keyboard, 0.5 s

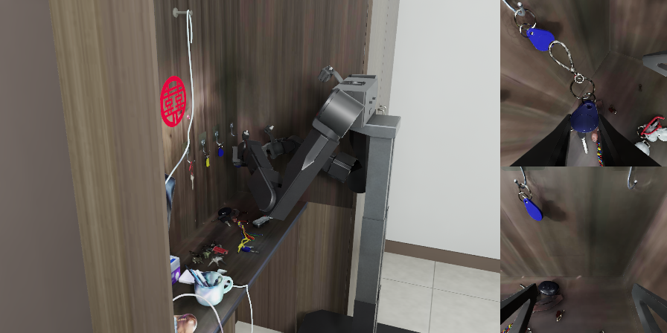R 33 680 2026, -86 38 34, 37 1 93, 99. L -47 678 1898, -31 63 71, 95 22 21, 28. Camera 935, 0 34 94, 100 0 0

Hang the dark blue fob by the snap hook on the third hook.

L> a21 r13 w31 i11 q11 j11 x11
